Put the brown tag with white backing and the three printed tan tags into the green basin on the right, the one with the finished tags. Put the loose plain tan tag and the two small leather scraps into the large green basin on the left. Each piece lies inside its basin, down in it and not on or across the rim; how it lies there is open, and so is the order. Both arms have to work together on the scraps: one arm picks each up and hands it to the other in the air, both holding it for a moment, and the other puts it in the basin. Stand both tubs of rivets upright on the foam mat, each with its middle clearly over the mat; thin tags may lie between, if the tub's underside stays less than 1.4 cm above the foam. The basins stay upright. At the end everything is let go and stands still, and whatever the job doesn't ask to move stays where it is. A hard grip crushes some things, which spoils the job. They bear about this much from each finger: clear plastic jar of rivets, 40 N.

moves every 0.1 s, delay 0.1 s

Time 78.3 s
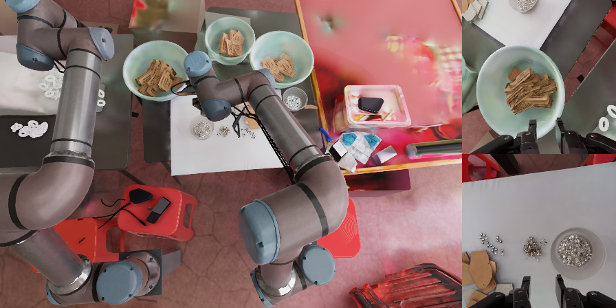C572 R494735368514599504401514499033 L399702404523595522428532439025

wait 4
R506503504499502501500
R522509514499505503500
R548518529498510506500
R580529545498515510500
R613539557498520514500
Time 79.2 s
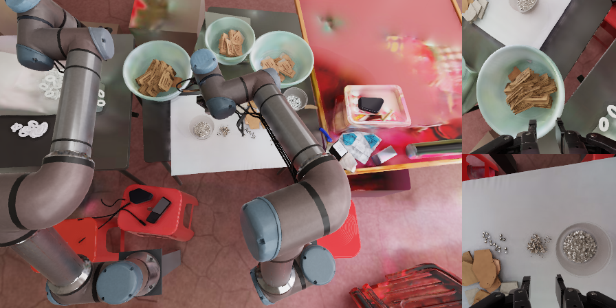C572 R501737372511599503401511504033 L399702404523595522428532439025

R597533547498517512500
R618538548499520514500
R637541545501522516500
R613533535501518513500
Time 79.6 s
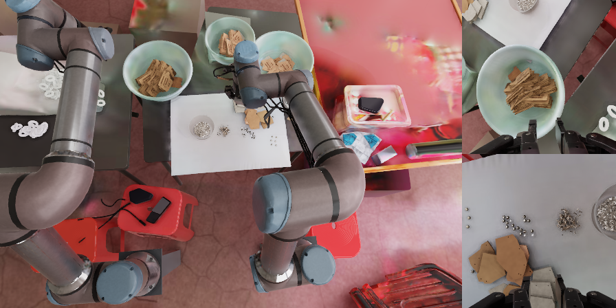C572 R528745385500600500402500520033 L399702404523595522428532439025

R632536532503521514500
R598526521502516510500
R615529517504518512500
R626530511505520512500
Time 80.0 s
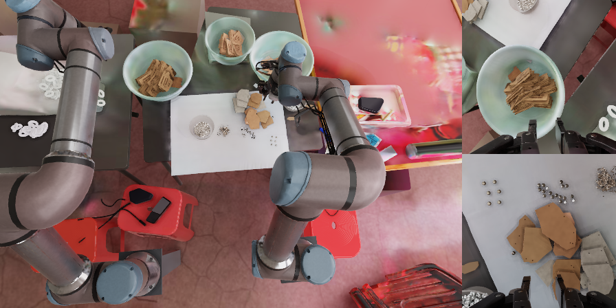C572 R557753392489599503407489536033 L399702404523595522428532439025

R602524507504516510500
R605524502505516510500
R594521498505514509500
R578517497505512507500
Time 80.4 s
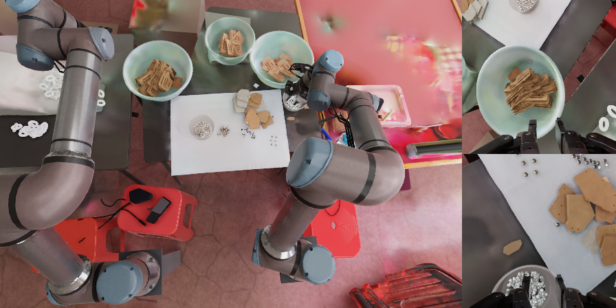C572 R583759394482598509415479548033 L399702404523595522428532439025

R555512497504509505500
R534508497502505503500
R517505498501503502500
R508503499
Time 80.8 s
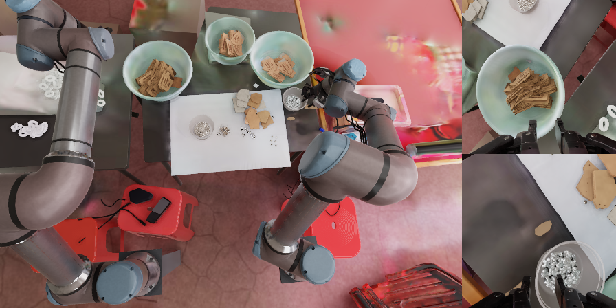C572 R596761393479597514419474553033 L399702404523595522428532439025

R503502500
R501502500
hold
hold
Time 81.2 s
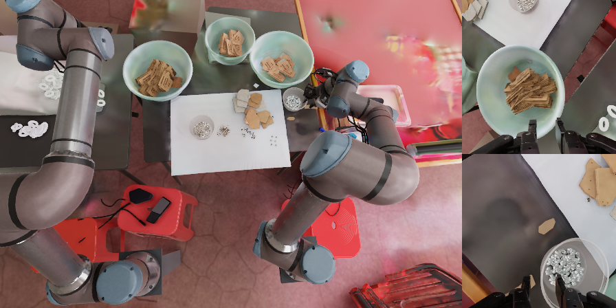C572 R597761393478597514419474553033 L399702404523595522428532439025

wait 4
R499503500
R498508501
R497512501
R496515501
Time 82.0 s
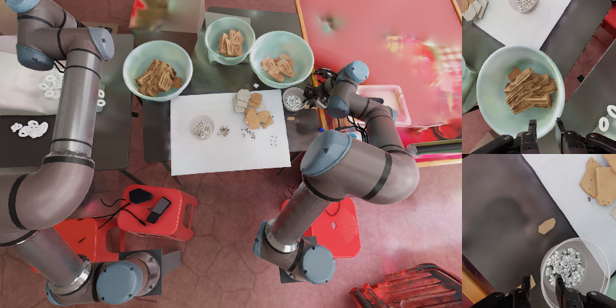C572 R597763393478597514419474553033 L399702404523595522428532439025

R496516501
R496517501
R496517501
R496517501
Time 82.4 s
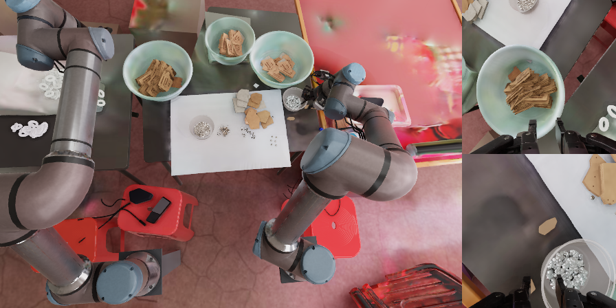C572 R596766394478597514419474553033 L399702404523595522428532439025

R497513500500500500490
R498509500500500500490
R499505500500500500468
R499502500500500500468
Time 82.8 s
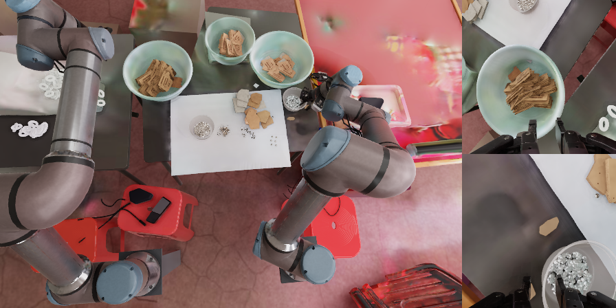C572 R595769394478596514419474553027 L399702404523595522428532439025

R500501500500500500473
R500500499500500500478
R500500499500500500486
R500500499500500500494
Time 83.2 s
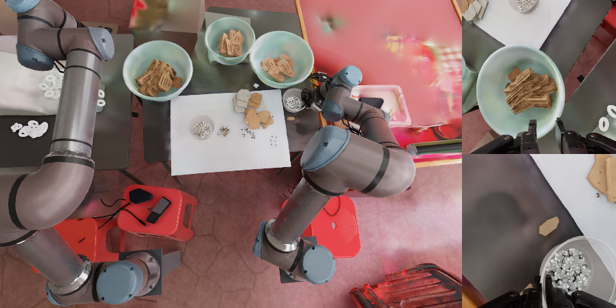C572 R595769394478596514419474553007 L399702404523595522428532439025

R500500499500500500494
R500499499500500500494
R502489492
R505479485
R499463478
R493449474
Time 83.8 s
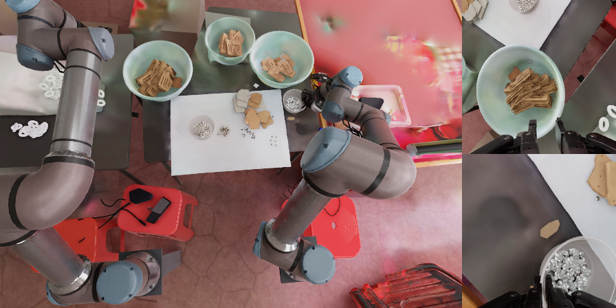C572 R595767392478596514419474553007 L399702404523595522428532439025

R475445478
R459445484
R445447490
R437450495
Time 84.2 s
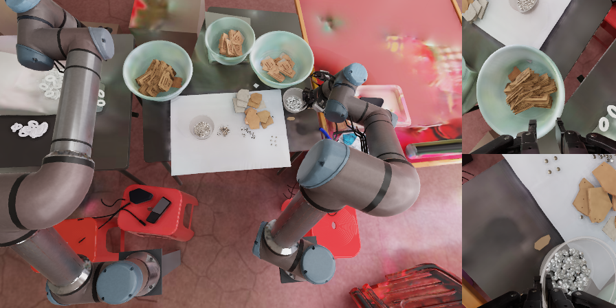C572 R589754387478596514419474553007 L399702404523595522428532439025

R435452497
R435454498
R446461500
R456469500
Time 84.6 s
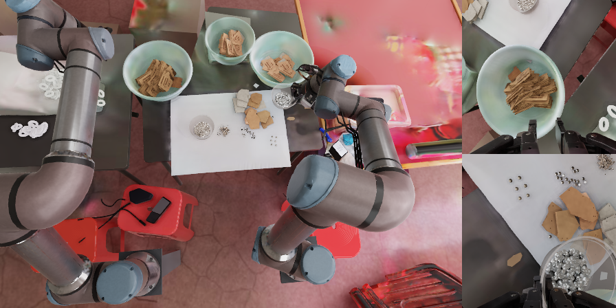C572 R573744386478597514419474553007 L399702404523595522428532439025

R471479501
R483486501
R491491501
R496494501
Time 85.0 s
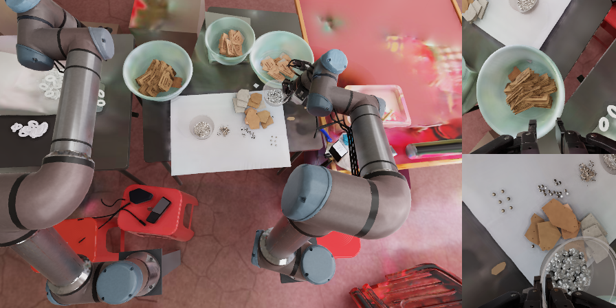C572 R567740386478597514419474553007 L399702404523595522428532439025

R498495501
R500496501
R500498501
hold
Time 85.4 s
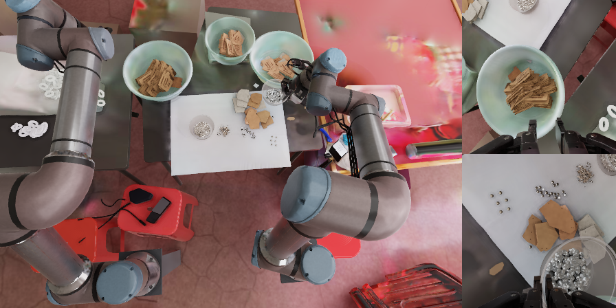C572 R566738386478596514419474553007 L399702404523595522428532439025

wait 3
R489506502
R456518508
R411536512499500499494
R366553510
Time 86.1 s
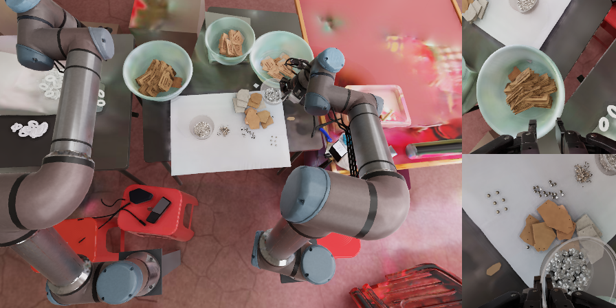C572 R561740387478596514419474553007 L399702404523595522428532439025

R382547507
R364553499
R399539496
R393541489
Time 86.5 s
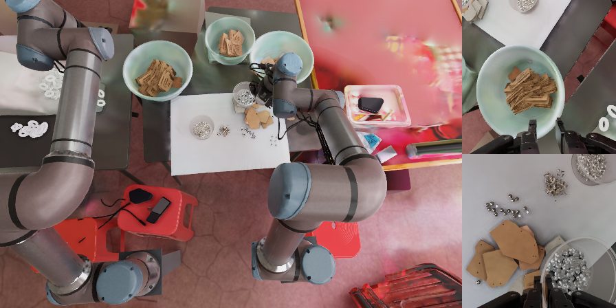C572 R530752389479597514419475553007 L399702404523595522428532439025

R409535487
R432526489
R456518492
R476510495
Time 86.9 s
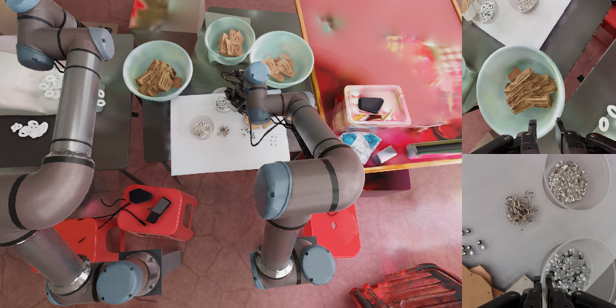C572 R510760386479597513419475553007 L399702404523595522428532439025

R488506497
R494503498
R497502499
hold
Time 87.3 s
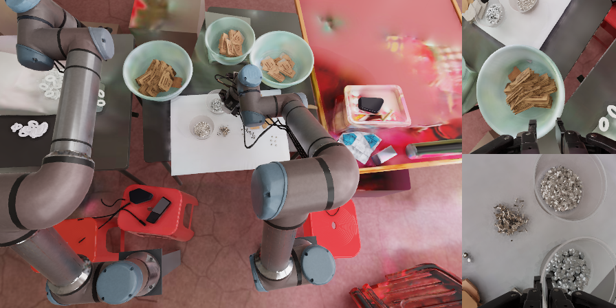C572 R507761385479597514419475553007 L399702404523595522428532439025

hold
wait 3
R501504500
R501507500
R501511500
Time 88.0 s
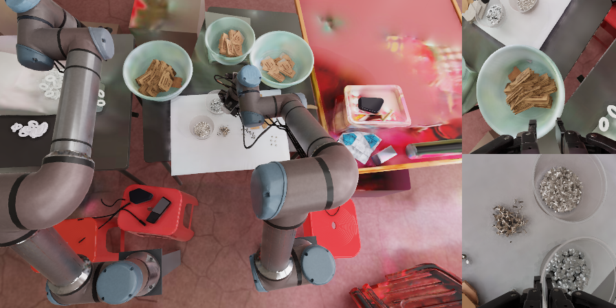C572 R507761385479597514419475553007 L399702404523595522428532439025

R501514500
R501515500
R501515500
R501512499
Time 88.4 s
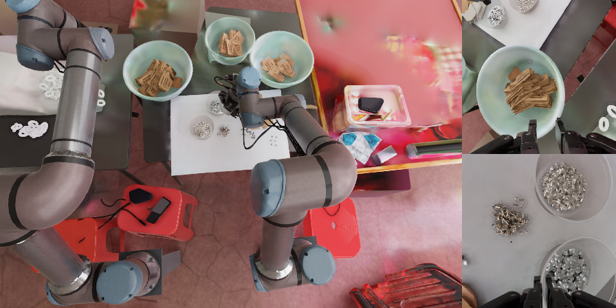C572 R507764386479597514419475553007 L399702404523595522428532439025

R500509499
R500505499500500501526
R500503499500500501526
R500501499500500501526
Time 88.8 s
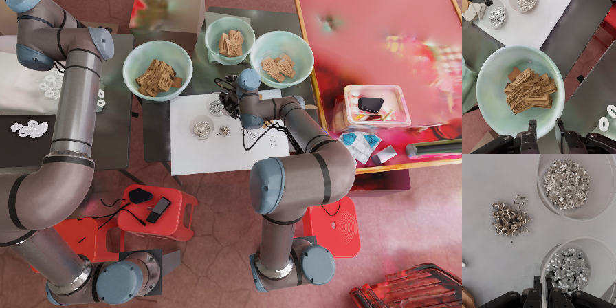C572 R507766386479597514419475553007 L399702404523595522428532439025

R500501499500500500526
R500500499500500500521
hold
R503487498
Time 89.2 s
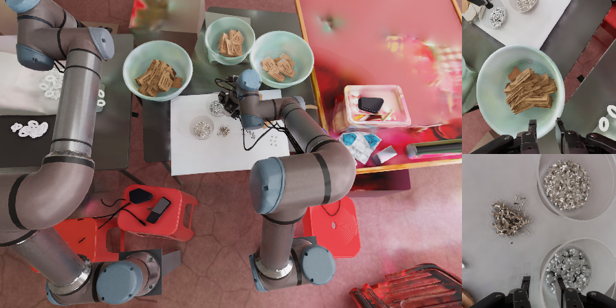C572 R507767385478597514419474553033 L399702404523595522428532439025

R506475497
R517458495500502500500
R527446494499505499500
R541444494498511498500
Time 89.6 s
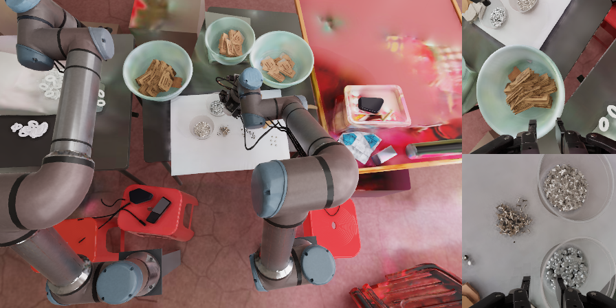C572 R509760385478597514420474554033 L399702404523595522428532439025

R553445494496516498500
R562448495495520497495
R567450496494522497495
R567452497495522497495
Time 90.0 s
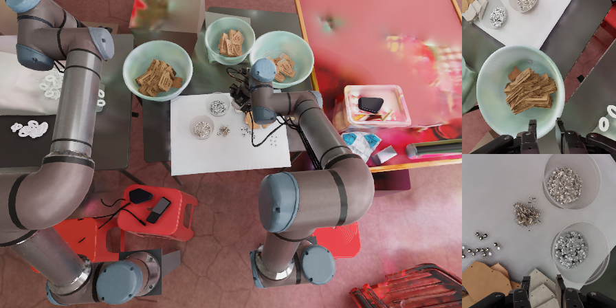C572 R522748383482598513427478565033 L399702404523595522428532439025

R566454498495522497490
R555462498496519497500
R544469499497515498500
R529479499498510498500
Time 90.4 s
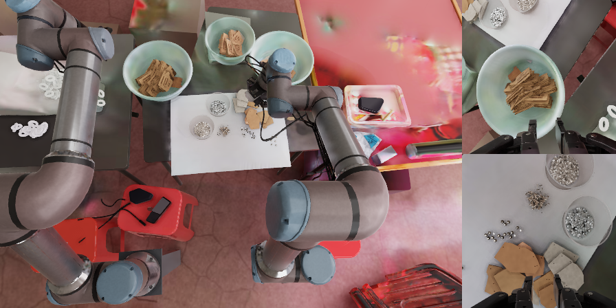C572 R537738383487598512439483577025 L399702404523595522428532439025

R518486500499506499504
R510491500499503499505
R505494501500502500505
R502496501500501500505
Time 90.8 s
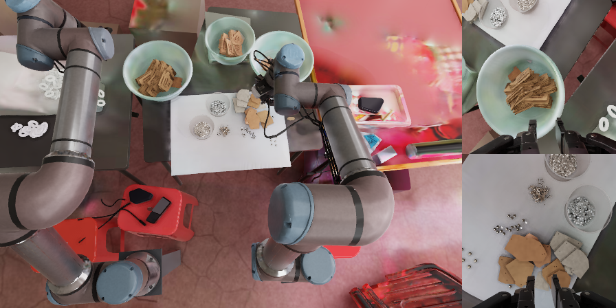C572 R541735382488599511443484580026 L399702404523595522428532439025

R501497501
R500497501
R500498500
hold
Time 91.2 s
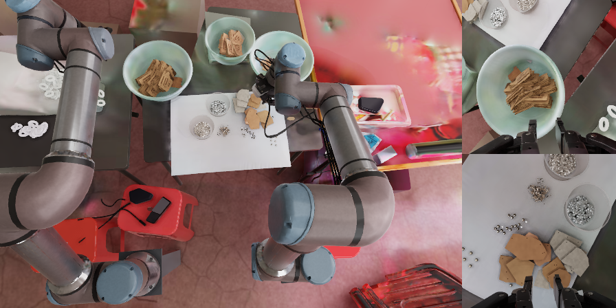C572 R541735383488599511443484581028 L399702404523595522428532439025

hold
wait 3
R513513503498505499500
R545542507495517497500
R586580507491532495500
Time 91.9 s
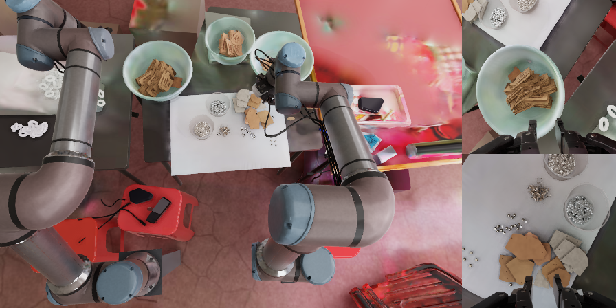C572 R543735383489599511445485582028 L399702404523595522428532439025

R580575506492530496500
R605597498490539494500
R580574495492530496500
R589583488491534495500
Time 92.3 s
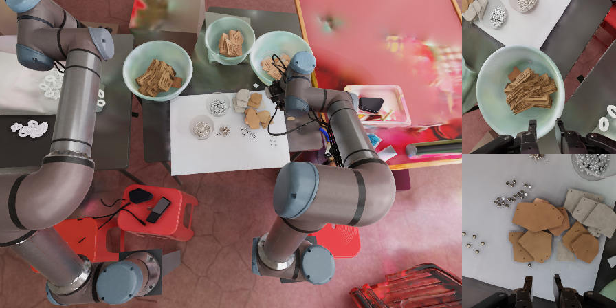C572 R564755385495600506469493595028 L399702404523595522428532439025

R577572485492530496500
R558555487494523497500
R538537490496515498500
R521521493498509498500
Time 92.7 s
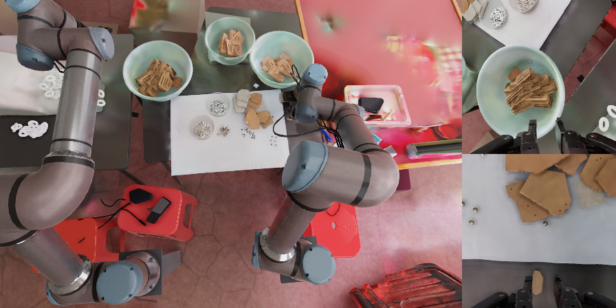C572 R581770382499600501491499600028 L399702404523595522428532439025

R511511496499504499500
R505506497
R503504498
R501503499
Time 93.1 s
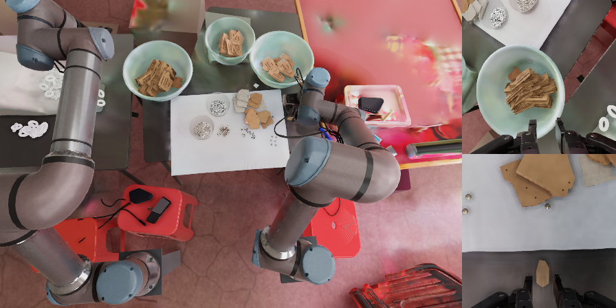C572 R584773381500600500495500600028 L399702404523595522428532439025

hold
hold
hold
hold
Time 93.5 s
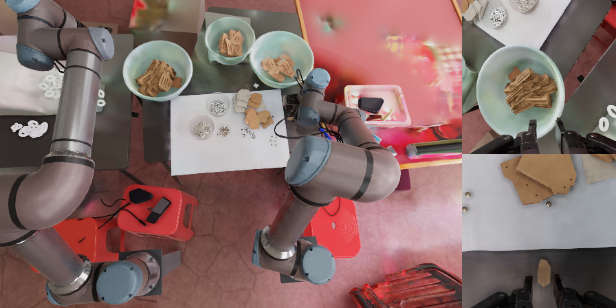C572 R584774381500600500495500600028 L399702404523595522428532439025

hold
R499500500
R499501500
R499502500
R499503500500501500500
R500504500
R500503500
R500504500
R500504500
R500504500
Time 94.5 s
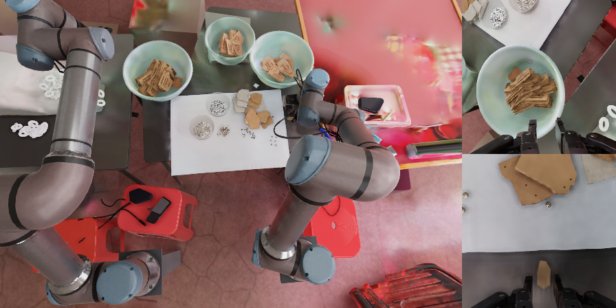C572 R584774381500600500496500600028 L399702404523595522428532439025

R500504500500501500500
R500504500
R500504500
R500503500
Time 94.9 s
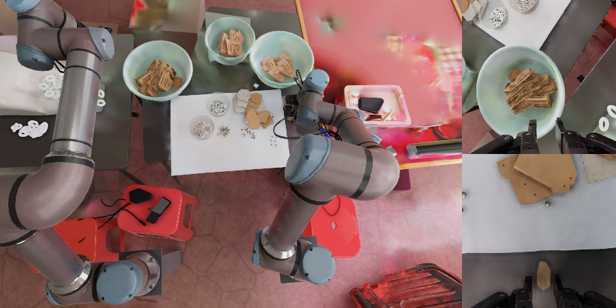C572 R584775381500600500496500600028 L399702404523595522428532439025

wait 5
R500501500
hold
hold
hold
hold
R500500499
R500499499
R500499499500500500486
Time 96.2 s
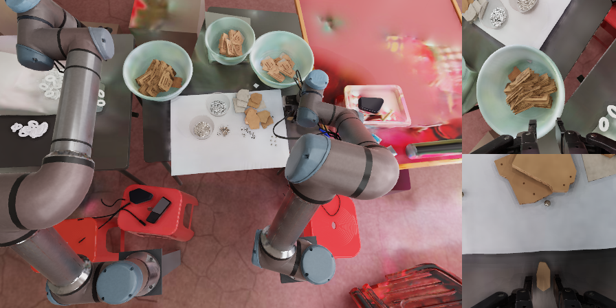C572 R584776381500600500497500600028 L399702404523595522428532439025

R500498499500500500486
R500498499500500500486
hold
R500487500500500500487
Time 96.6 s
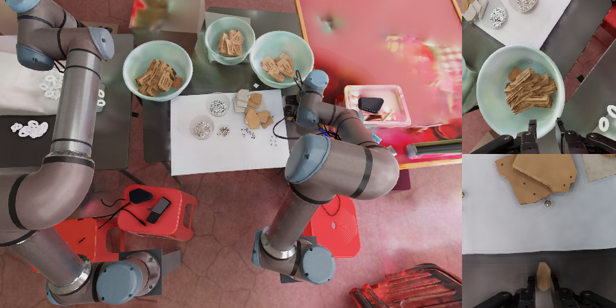C572 R584776381500600500497500600016 L399702404523595522428532439025

R500475500500500500492
R500467500500500500492
R500463502500500500492
R500470501
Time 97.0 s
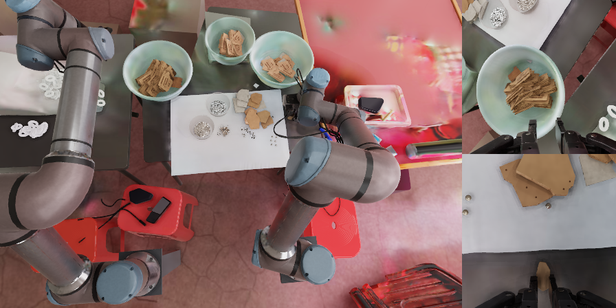C572 R584771380500600500497500600016 L399702404523595522428532439025

R500479501
R500487501
R500492501
R500495501
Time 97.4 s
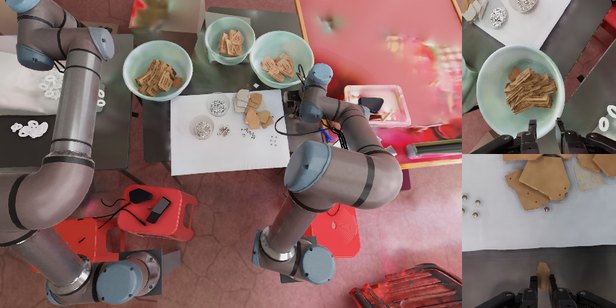C572 R584766380500600499497501600016 L399702404523595522428532439025

R500496501
R500498501
hold
hold
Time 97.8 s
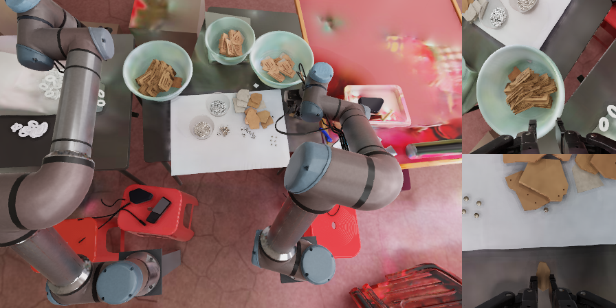C572 R584765381500600500497500600016 L399702404523595522428532439025

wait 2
R492499506501501502490
R470494523503502506490
R434484547507503513490
R391472570509505521490
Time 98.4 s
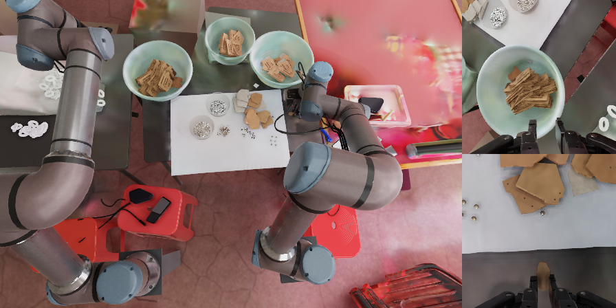C572 R580764384497600502498498600016 L399702404523595522428532439025

R402475561508504518490
R368463570508505525490
R397471550505503519490
R361457555504503526490
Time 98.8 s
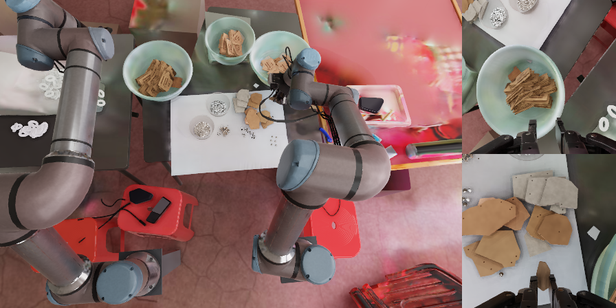C572 R553757400480597509502491600016 L399702404523595522428532439025

R391466540503502520490
R354451541501502527490
R386462528500501521490
R353447525498500527490
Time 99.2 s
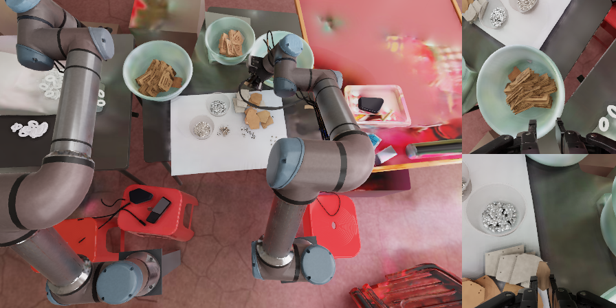C572 R522747411462591512506489599016 L399702404523595522428532439025

R387459515498500521490
R363447509496499525490
R396459504496499519490
R382451497494498521490
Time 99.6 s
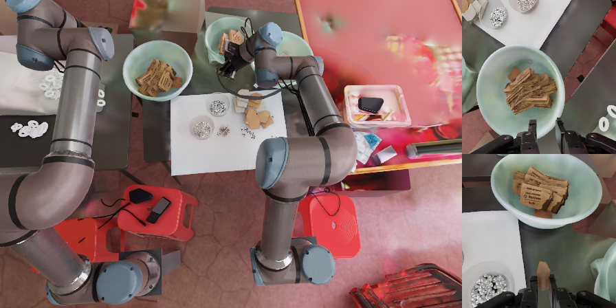C572 R492736415445583511508492599016 L399702404523595522428532439025

R385451491493497521490
R400457489494497518490
R427468490495497513490
R455481493497498508490
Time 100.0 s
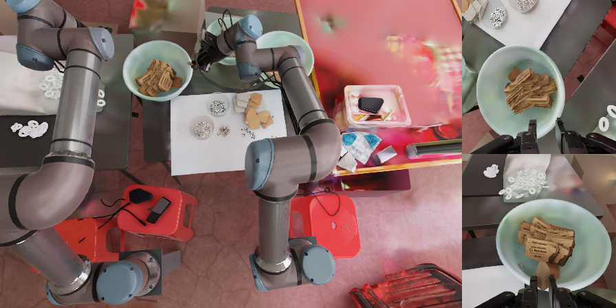C572 R467724413432573506507498600016 L399702404523595522428532439025

R476490496498499504490
R489496498
R495499499
R498501499
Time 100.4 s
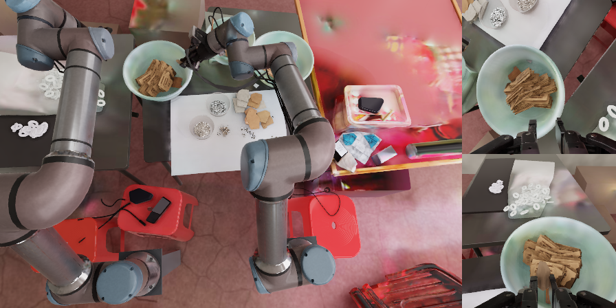C572 R461722412430571504506500600016 L399702404523595522428532439025

hold
hold
L506502502500502499500
L523508506500510495500
L548515512500521490500
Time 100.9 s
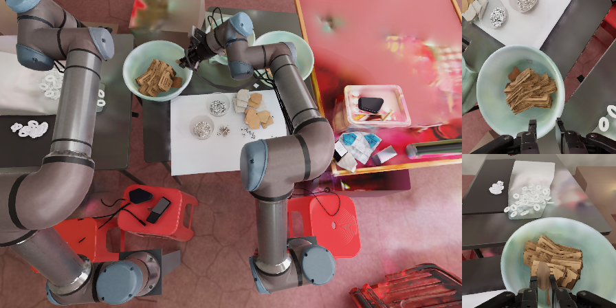C572 R461722412429571504506500600016 L399702404524595522427532439025

L577523517501532484500
L600527520503542478500
L616528520505547473500
L621526518507549470500
